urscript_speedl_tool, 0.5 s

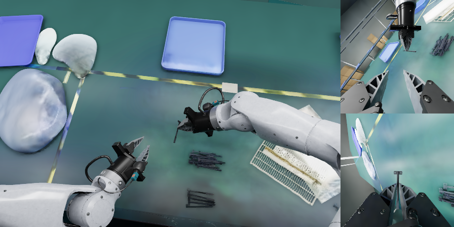R 35 736 310, -71 70 9, 65 70 -30, 3. L -86 683 233, 43 39 82, 47 67 -57, 34. Camera 853, 0 90 45, 100 0 0

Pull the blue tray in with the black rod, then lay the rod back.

speedl(in_tool([0.038, -0.044, 0.011, 0.24, 0.17, 0.56]), a=5) # right
rq_move(255) # right
speedl(in_tool([0.039, 0.024, 0.104, 0.03, 0.03, 0.11]), a=5) # left
rq_move(173) # left
